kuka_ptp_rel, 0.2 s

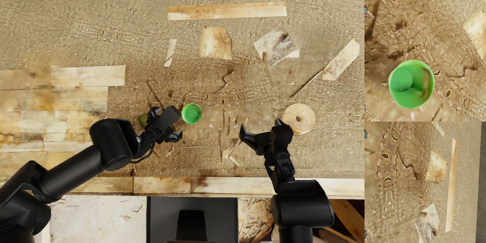R joints 32 -8 -2 -135 -5 46 6, 350 -230 146, 78 12 -61, 16 -99 0, 107. L joints -26 44 -59 -116 57 57 25, 359 72 90, 41 -33 -85, -72 -69 -8, 106. Camera 289 -8 875, 8 5 -100, 0 -100 -5

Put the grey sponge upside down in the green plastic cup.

L: PTP_REL {A1 -8.34, A2 -5.50, A3 0.26, A4 6.69, A5 5.46, A6 16.74, A7 -2.05}
L: GRIP(97.4)
